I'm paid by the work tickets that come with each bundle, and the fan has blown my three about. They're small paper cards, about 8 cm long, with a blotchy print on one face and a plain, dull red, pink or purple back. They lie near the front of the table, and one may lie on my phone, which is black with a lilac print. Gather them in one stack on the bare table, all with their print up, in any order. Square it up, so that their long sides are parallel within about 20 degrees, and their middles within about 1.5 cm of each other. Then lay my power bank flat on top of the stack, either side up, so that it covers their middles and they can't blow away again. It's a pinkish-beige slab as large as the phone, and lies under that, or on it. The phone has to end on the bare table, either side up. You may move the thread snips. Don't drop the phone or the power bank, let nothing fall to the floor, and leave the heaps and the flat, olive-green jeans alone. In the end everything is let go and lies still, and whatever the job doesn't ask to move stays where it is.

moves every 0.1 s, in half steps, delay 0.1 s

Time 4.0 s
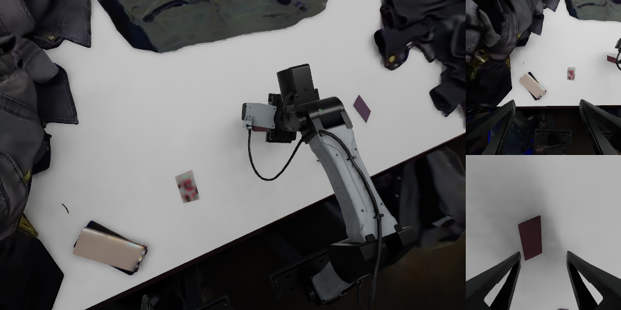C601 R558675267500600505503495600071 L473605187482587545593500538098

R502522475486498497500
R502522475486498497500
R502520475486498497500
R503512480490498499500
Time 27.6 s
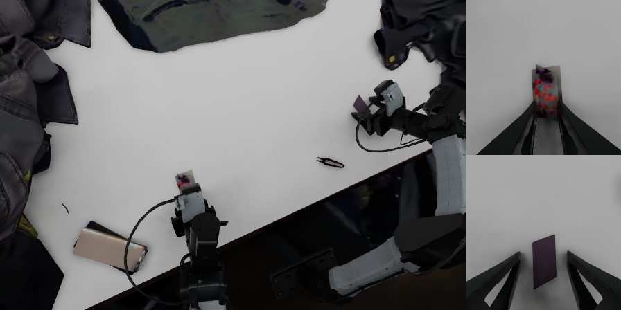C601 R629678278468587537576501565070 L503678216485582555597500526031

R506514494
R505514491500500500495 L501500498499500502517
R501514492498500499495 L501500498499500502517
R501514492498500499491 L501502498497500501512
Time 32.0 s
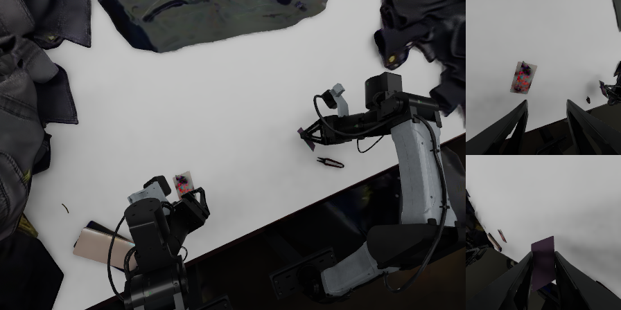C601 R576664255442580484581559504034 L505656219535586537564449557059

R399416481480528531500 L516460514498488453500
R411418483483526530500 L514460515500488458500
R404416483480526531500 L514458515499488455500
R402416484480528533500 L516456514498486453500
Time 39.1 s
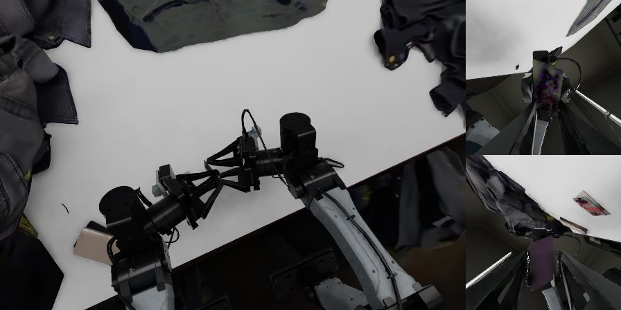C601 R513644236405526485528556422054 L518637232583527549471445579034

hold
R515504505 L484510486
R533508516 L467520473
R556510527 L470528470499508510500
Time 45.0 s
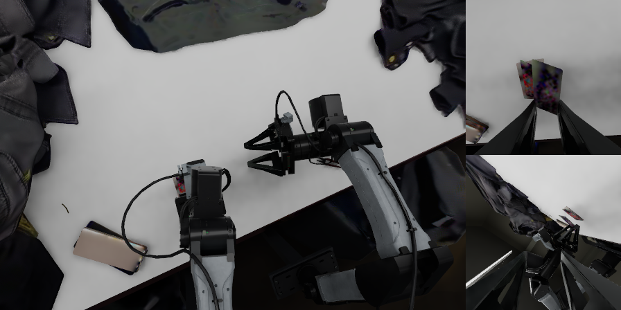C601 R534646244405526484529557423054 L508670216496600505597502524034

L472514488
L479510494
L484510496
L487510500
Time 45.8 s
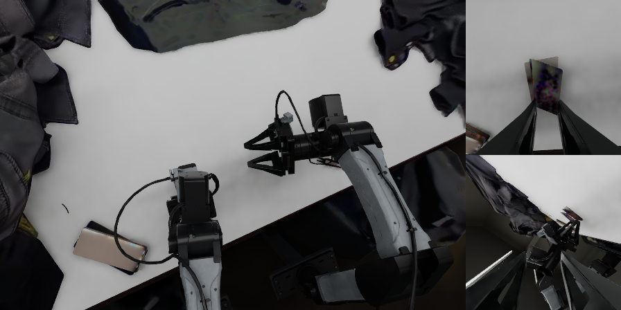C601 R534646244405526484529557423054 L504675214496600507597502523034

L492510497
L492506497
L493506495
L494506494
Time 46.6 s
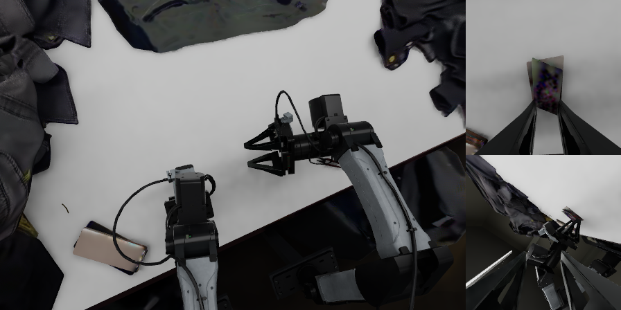C601 R534646244405526484529557423054 L503676214496600508597502524034

hold
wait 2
L500498500500500500518
L500498500500500500518
L500498500500500500512
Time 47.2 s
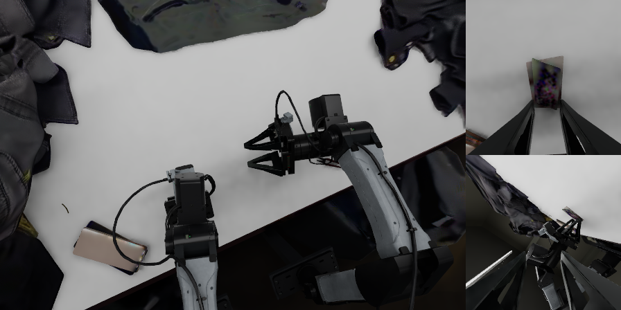C601 R534646244405526484529557423054 L503677214497600508597501524045

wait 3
L500474500
L500448500
L481430489500492500500
L461420480500486500500
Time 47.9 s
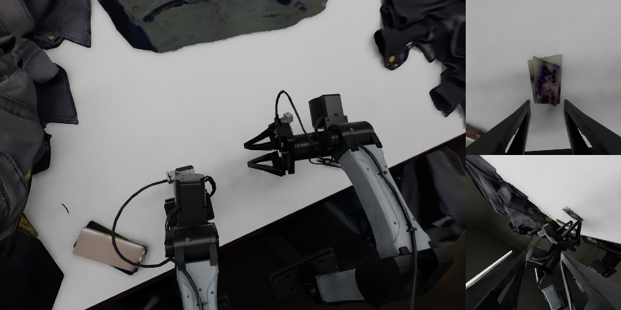C601 R534646244405526484529557423054 L503673214497600508597501524051

L440440459496470499510
L433460449491458497510
L433478444489454496512
L434488442489452496507
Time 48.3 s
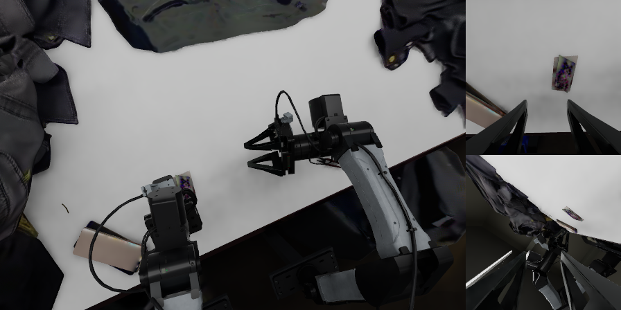C601 R534646244405526484529557423054 L493663209496600509592500538062

L445492451491460497500
L446496449491462495508
L443500446491462495508
L448504449491464495500
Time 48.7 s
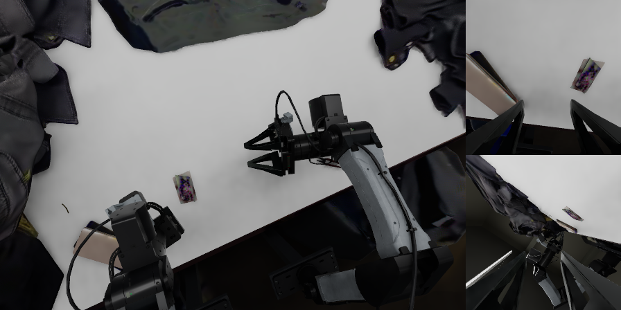C601 R534646244405526484529557423054 L482661202496600506582500557073

L445504446491462495507
L444506448491460495507
L455508454493464495500
L453510453493462495508
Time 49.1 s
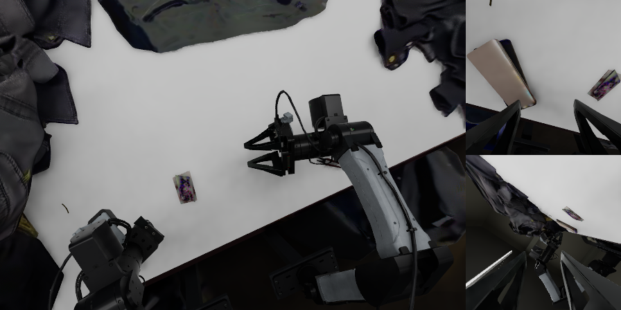C601 R534646244405526484529557423054 L471661195496600504569500573081

L457512455493466495508
L453512458493466495500
L471512468493474495500
L480512474491480495507
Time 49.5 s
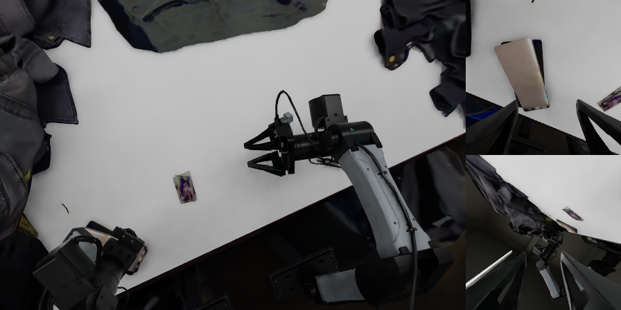C601 R534646244405526484529557423054 L462661189497600503555500584088

L483514477492482493507
L481516476492482493500
L480516480492482493500
L484516486491486495500
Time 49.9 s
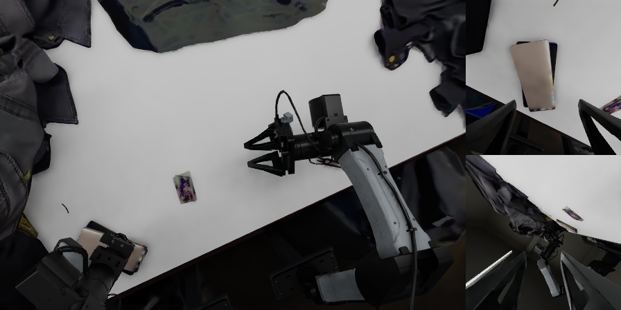C601 R534646244405526484529557423054 L459662185498600502547499588095

L487516489493488495500
L486512491493488495500
L484512490495486496500
L484512492495488496500
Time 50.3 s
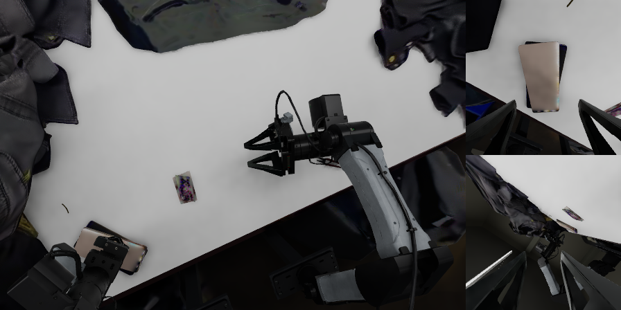C601 R534646244405526484529557423054 L457662183498600501543500590095

L489512496495490496500
L494512500495494496500
L497510503495496496500
L497510503495496496500
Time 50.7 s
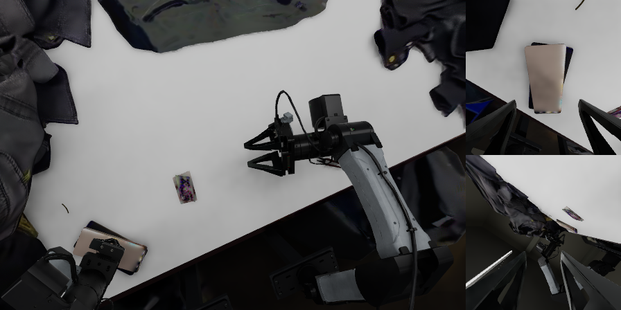C601 R534646244405526484529557423054 L455663182499600500540500592095

L497508503495496496500
L497510501495496496500
L500508500495496496500
L503504499
hold
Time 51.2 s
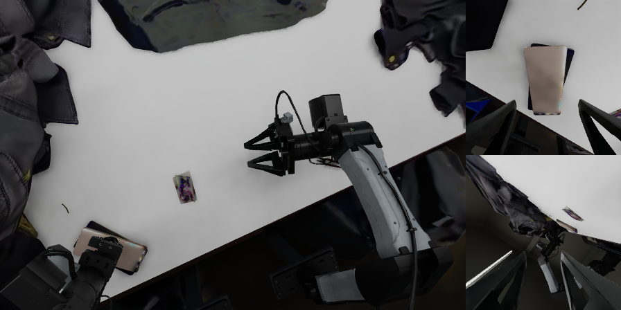C601 R534646244405526484529557423054 L455664183500600499539501592095

hold
hold
hold
hold
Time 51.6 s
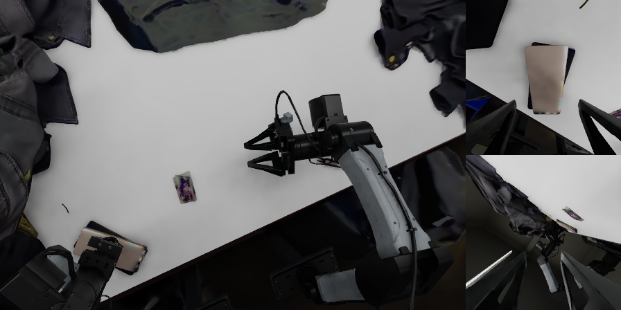C601 R534646244405526484529557423054 L455664183501600498538501593095

hold
L504512499
L508524496
L508536496
L508542496
L503540499
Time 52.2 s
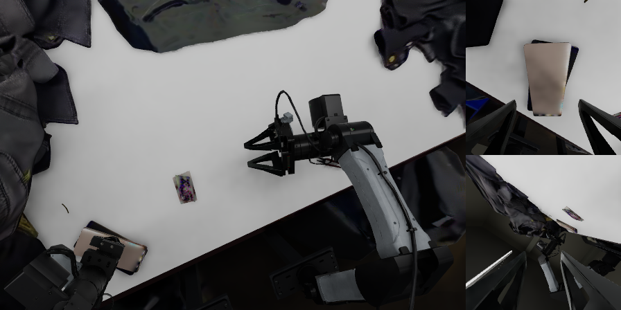C601 R534646244405526484529557423054 L456666182501600498537502593095

L499528502
L499526502
L502524501
L503528499
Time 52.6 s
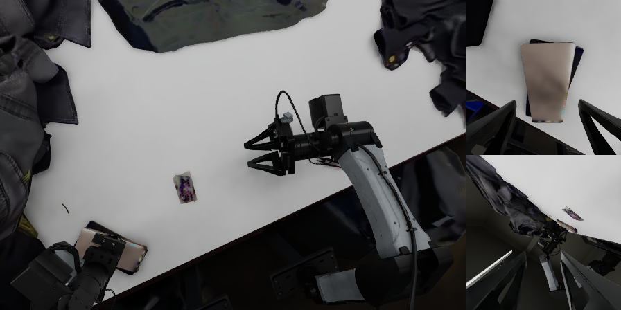C601 R534646244405526484529557423054 L455670182501600498537501593095

L505530498
L503530497
L505524498
L505518498
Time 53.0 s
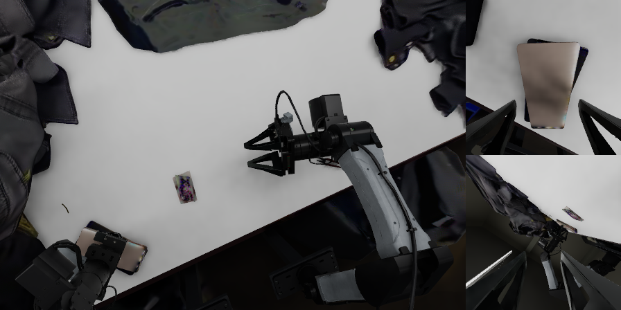C601 R534646244405526484529557423054 L455673182501600498537501593095

L503512497
L505510498
L506510496
L506510496
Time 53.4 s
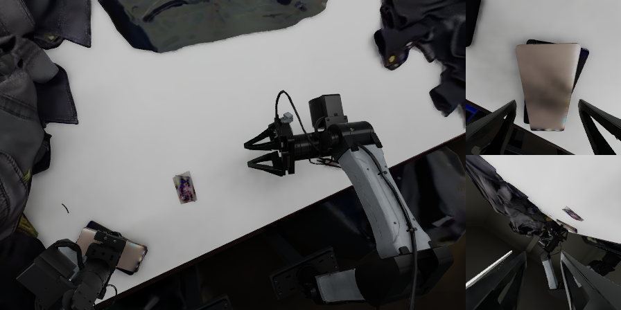C601 R534646244405526484529557423054 L455673182501600498537501593095

L506508496
L503506499
hold
hold
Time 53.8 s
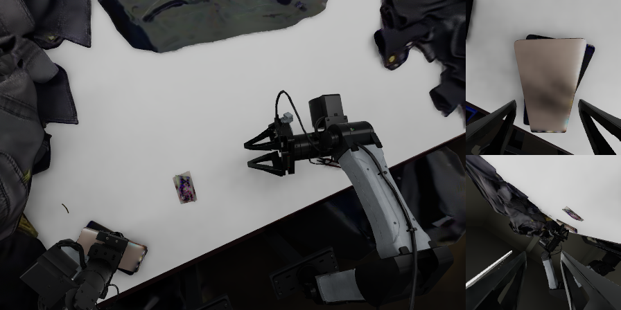C601 R534646244405526484529557423054 L456674182501600498537501593095

hold
hold
hold
L501500498500502500492
L501500498500502500492
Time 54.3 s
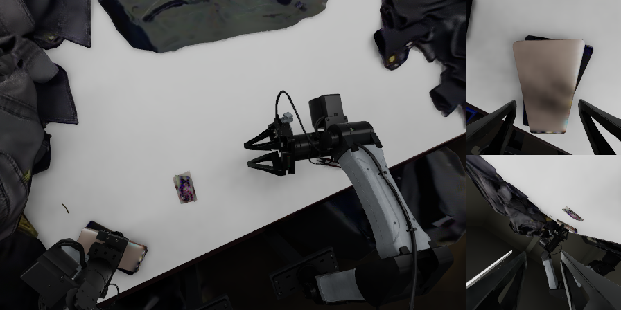C601 R534646244405526484529557423054 L456674182501600498538501593093

L501498498500502500484
L500498500500502500484
L498498499500502500484
L500498500500502500484
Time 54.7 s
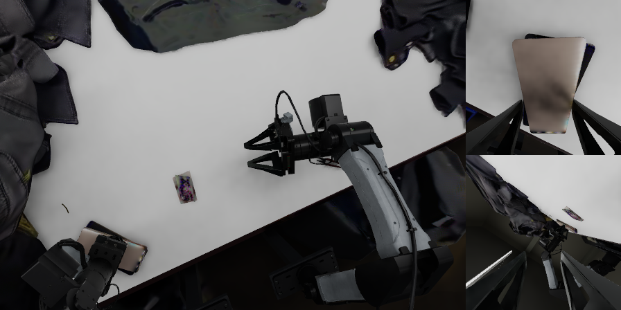C601 R534646244405526484529557423054 L456675182501600498538501593072

L498498499500502500484
L498498499500502500492
L498498499500502500492
L498498499500500500492
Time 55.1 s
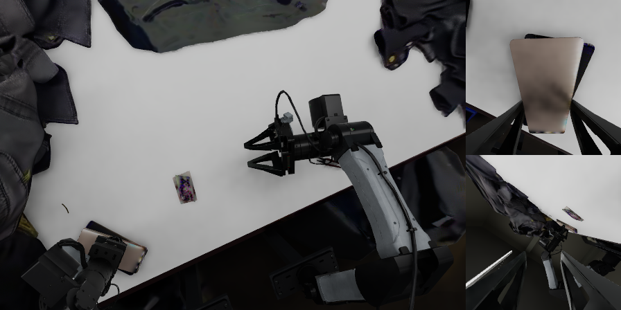C601 R534646244405526484529557423054 L456675182501600498538501593070

hold
hold
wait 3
L501470503
L501444503
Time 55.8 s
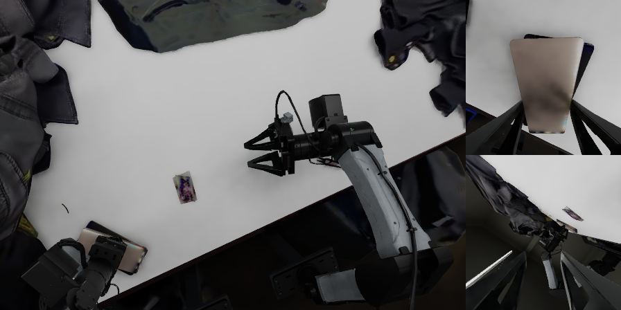C601 R534646244405526484529557423054 L456675182501600498539502592070

L512420515501508503490
L521406529503516503490
L540420538505532504490
L549438541504542501490
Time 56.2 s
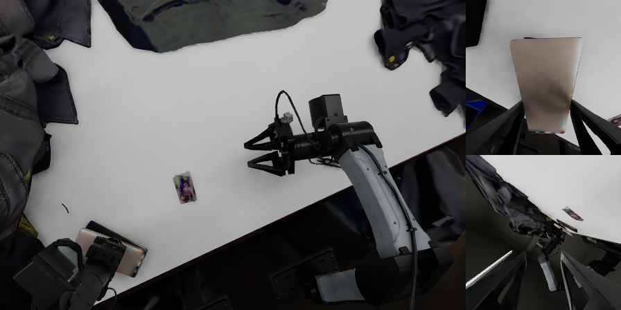C601 R534646244405526484529557423054 L458666185501600497543502590070

L557464544502550501490
L559478549502552501490
L559488560504554501490
L558494563506554502490
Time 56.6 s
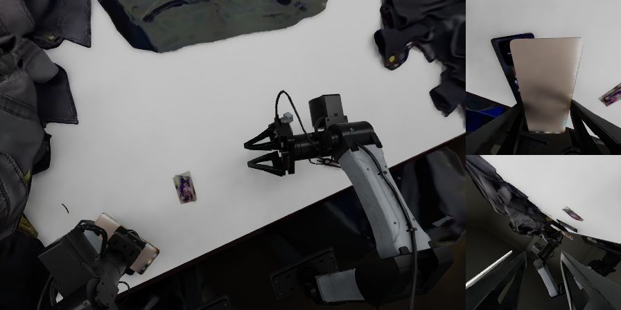C601 R534646244405526484529557423054 L467662191501600496564502577070

L552502561504554501490
L547506557504554501490
L539506557506550502490
L532502552506544502490
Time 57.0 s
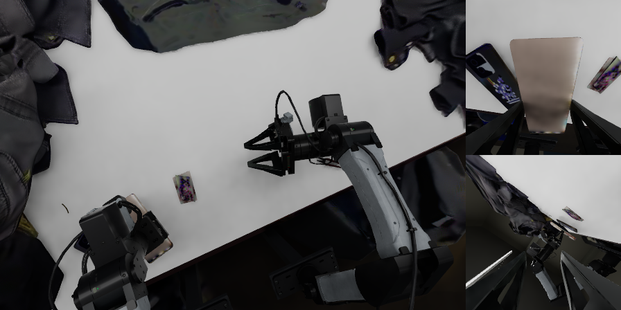C601 R534646244405526484529557423054 L477663199501600495583502555070

L526500547508538503490
L514498537508526503490
L512498532508522501490
L510498531508518501490
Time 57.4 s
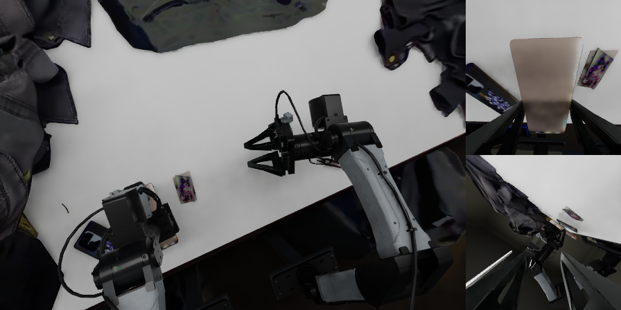C601 R534646244405526484529557423054 L482664204500600495592501539070

L511498534508518501490
L513498534508516501490
L511498534508516501490
L510496531506514500490
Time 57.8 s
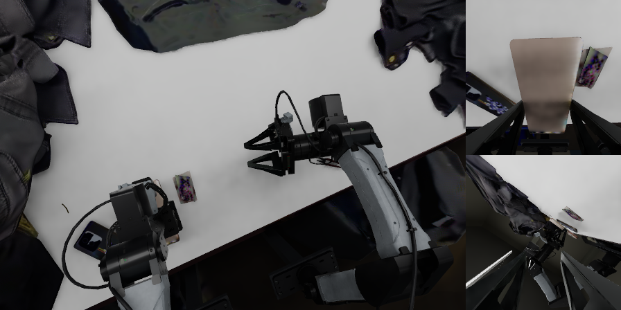C601 R534646244405526484529557423054 L484665206500600495595501532070

L510498531506514500490
L509496529506512500490
L507496522506508500490
L502494518506504500490
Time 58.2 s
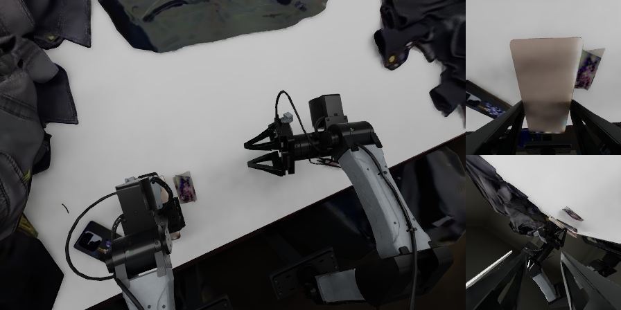C601 R534646244405526484529557423054 L485666208500600496597501526070

L500492517506502500490
L500492517506502500490
L500492517506502500490
L502494513
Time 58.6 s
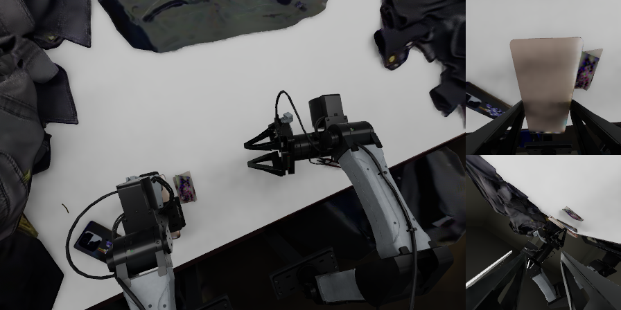C601 R534646244405526484529557423054 L485665209500600496597501525070

L501498509
L502500505
L502500505
hold
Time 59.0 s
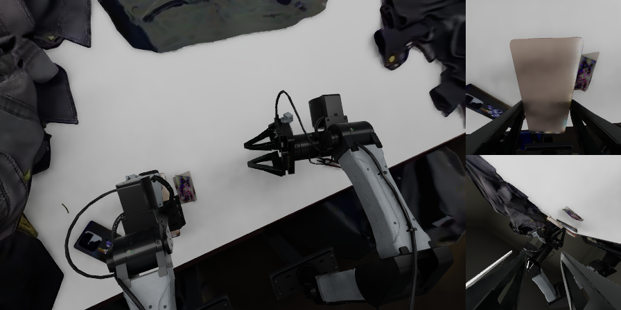C601 R534646244405526484529557423054 L485665210499600498597501525070

hold
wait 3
L516506508
L532512518
L552520527
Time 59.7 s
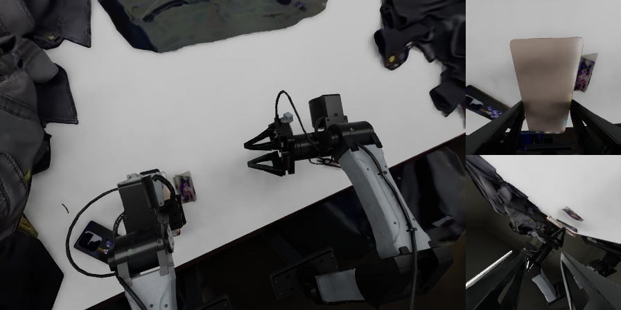C601 R534646244405526484529557423054 L486665211499600498597501524070

L557524531
L549524528502494501490
L529516519502492501490
L520514516502490501490
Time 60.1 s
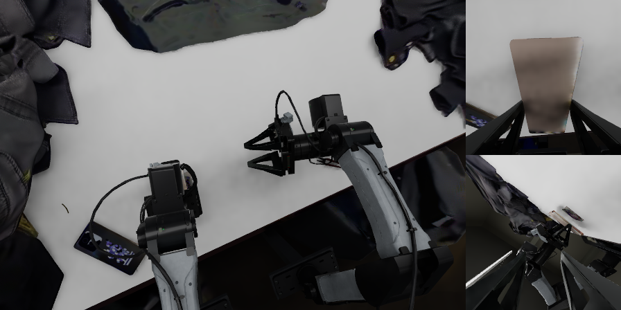C601 R534646244405526484529557423054 L495669215499600498598501520070

L516514514502490501490
L519516513502492501490
L519514511500494500490
L514514507
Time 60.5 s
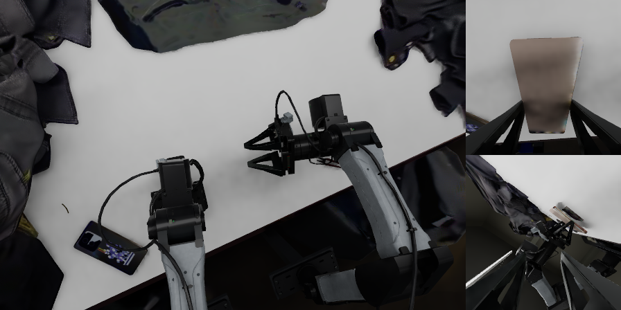C601 R534646244405526484529557423054 L498672217499600498597501522070

L507516505
L503518503
L504518501
L504518499
